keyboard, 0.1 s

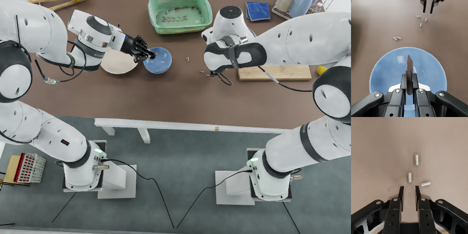R 170 888 571, -2 100 -1, 22 1 98, 21. L -105 836 622, 76 65 3, 4 0 -100, 11. Camera 923, 0 93 37, 100 0 0

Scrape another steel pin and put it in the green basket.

R> f1 s1 x1 L> x11
